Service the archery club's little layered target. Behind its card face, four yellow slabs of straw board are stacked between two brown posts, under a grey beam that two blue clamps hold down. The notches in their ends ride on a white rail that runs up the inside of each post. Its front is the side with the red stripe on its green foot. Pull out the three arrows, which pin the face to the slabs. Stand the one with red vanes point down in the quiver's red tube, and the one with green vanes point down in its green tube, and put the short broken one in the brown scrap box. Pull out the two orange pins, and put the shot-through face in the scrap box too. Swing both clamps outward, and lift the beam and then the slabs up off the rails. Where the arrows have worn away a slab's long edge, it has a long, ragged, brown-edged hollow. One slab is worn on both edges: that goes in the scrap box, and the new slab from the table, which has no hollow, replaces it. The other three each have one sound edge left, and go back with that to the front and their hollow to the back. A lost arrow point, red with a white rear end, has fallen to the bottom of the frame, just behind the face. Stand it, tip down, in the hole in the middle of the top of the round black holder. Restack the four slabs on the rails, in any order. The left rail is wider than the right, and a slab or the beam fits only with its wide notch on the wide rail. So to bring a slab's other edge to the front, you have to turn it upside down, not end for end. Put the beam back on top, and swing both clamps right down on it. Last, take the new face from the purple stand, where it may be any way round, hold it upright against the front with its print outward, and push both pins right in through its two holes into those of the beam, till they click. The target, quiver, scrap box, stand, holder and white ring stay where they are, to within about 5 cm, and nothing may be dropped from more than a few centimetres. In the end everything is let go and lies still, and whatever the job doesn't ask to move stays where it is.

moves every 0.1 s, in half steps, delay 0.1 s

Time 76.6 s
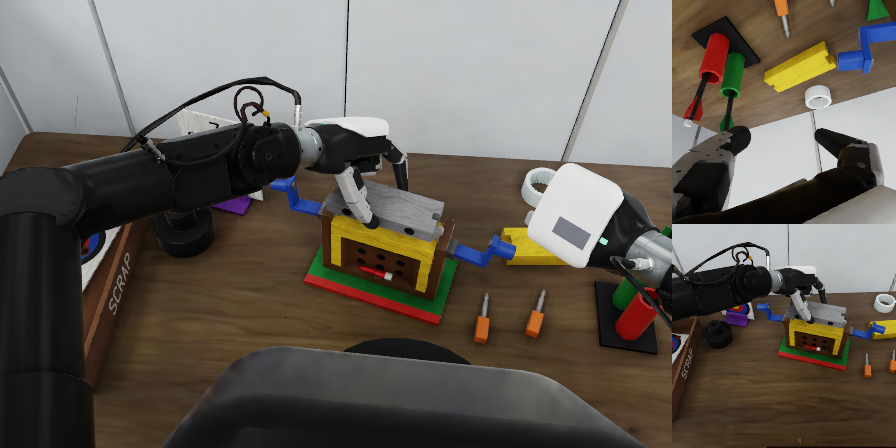C552 R572639358535580548417502556055e631604285 L516653386549579464561498579059e434600336

L427496480502502500490
L425510481
L425516481
L425518479
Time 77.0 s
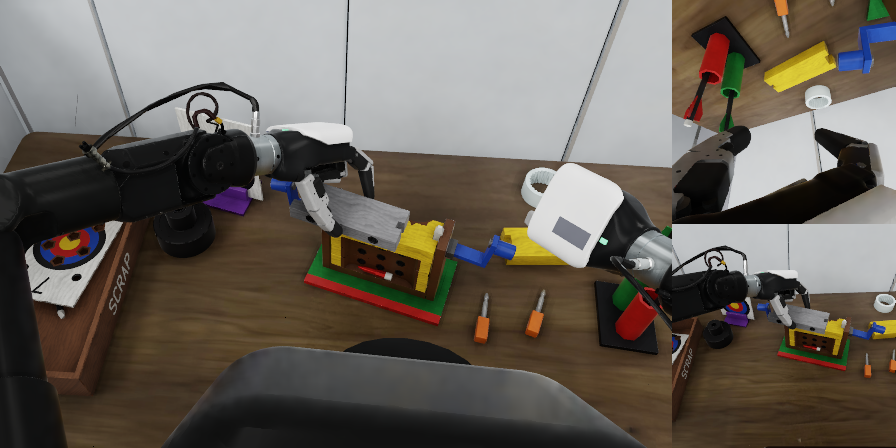C552 R572639358535580548417502556055e631604285 L503653382548580464563497578059e423599332

L447512487500496498490
L449518489
L445524485500496498490
L437532480498496500490
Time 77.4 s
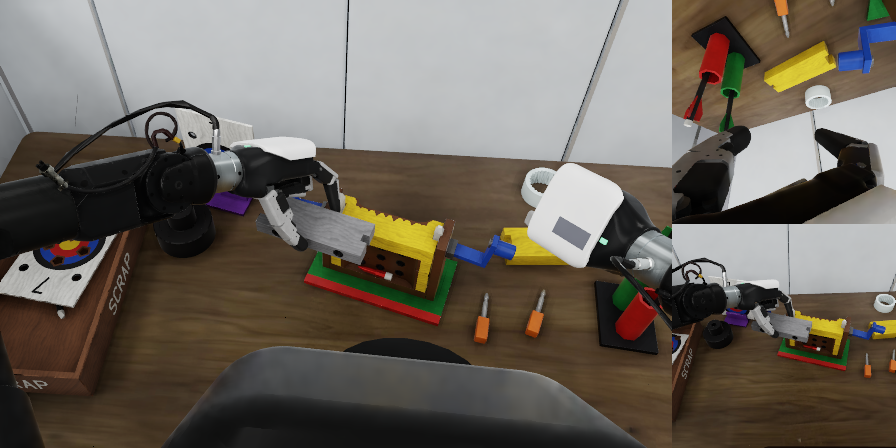C552 R572639358535580548417502556055e631604285 L493657380549580465562497579059e415600328

L451524489
L453528489500494500490
L451530487500494498490
L443538481498494498490
